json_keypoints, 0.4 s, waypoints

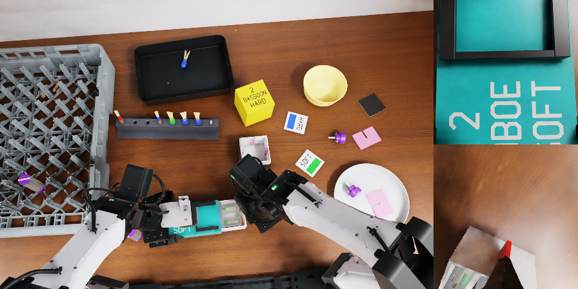R 177 -69 45, 4 20 -98, -86 -49 -14, 0. L 171 107 34, 2 -49 -87, -100 -4 0, 75. Camera 21 11 915, 36 -2 -93, -8 -100 -1
{"right": {"points": [171.4, -93.8, 162.0, 185.1, -64.3, 46.0, 167.9, -74.1, 43.2]}, "left": {"points": [168.7, 165.3, 139.0, 123.1, 104.8, 34.5, 218.2, 108.7, 34.1]}}

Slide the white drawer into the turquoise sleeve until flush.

{"right": {"points": [171.3, -61.0, 166.9, 184.3, -27.0, 52.2, 166.9, -36.9, 49.0]}, "left": {"points": [167.5, 161.0, 138.2, 140.3, 99.0, 35.5, 193.6, 99.3, 35.1]}}
